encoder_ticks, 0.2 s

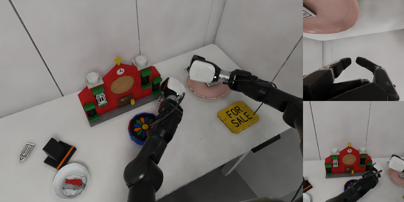R joints -37 -48 53 38 -93 3 -37, 626 -346 112, 84 -33 -43, 38 92 4, 9, tips -6 135 174, -5 165 174, -9 118 108, -35 125 113, -59 129 105. L joints -56 -16 -54 56 75 1 -20, 558 -180 32, 35 22 -91, 52 -85 -1, 30, tips 8 123 181, 8 176 179, 12 122 112, 39 125 116, 64 129 106. Camera 92 140 789, 53 -28 -80, -46 -89 0
1624,1505,2655,2484,994,2080,1626,9,-6,135,174,-5,165,174,-9,118,108,-35,125,113,-59,129,105,1411,1865,1433,2691,2905,2063,1818,30,8,123,181,8,176,179,12,122,112,39,125,116,64,129,106

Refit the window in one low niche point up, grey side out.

1624,1505,2655,2484,994,2080,1626,10,-6,135,174,-5,164,174,-9,118,108,-35,125,113,-59,129,105,1415,1873,1433,2678,2905,2066,1819,17,8,123,181,8,176,179,12,122,112,39,125,116,64,129,106
